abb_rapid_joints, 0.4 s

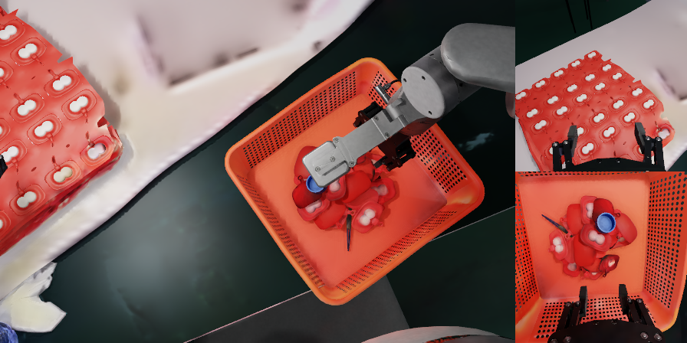R joints 71 61 -78 -122 2 46 80, 317 -162 133, 0 15 -99, 97 23 4, 39. L joints 6 61 -19 -123 -74 59 10, 465 324 268, 80 -19 -57, -26 -96 -4, 71. Camera 179 68 989, 19 -8 -98, -38 -92 0
T_ROB_R: MoveAbsJ [71.0,60.8,-77.8,-122.0,2.0,46.2,79.5], vmax, fine, tool0;
T_ROB_R: g_MoveTo 39.1;
T_ROB_L: MoveAbsJ [6.3,60.9,-18.8,-123.3,-74.4,58.8,10.2], vmax, fine, tool0;
T_ROB_L: g_MoveTo 70.6;

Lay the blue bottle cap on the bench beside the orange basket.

T_ROB_R: MoveAbsJ [77.1,57.6,-84.6,-121.6,3.2,45.3,79.8], vmax, fine, tool0;
T_ROB_R: g_MoveTo 38.8;
